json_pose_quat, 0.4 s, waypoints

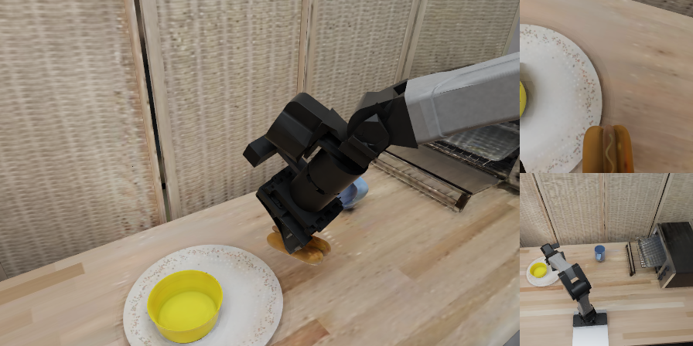R 315 175 115, 53 6 -84, 26 -96 9, 43. Camera -2 468 497, 71 -48 -52, -55 -84 2
{"arm": {"position": [0.315, 0.175, 0.115], "rotation": [0.008, 0.950, 0.137, 0.280], "gripper": 0.043}}

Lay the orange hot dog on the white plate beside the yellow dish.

{"arm": {"position": [0.335, 0.246, 0.127], "rotation": [-0.032, 0.932, 0.113, 0.343], "gripper": 0.033}}
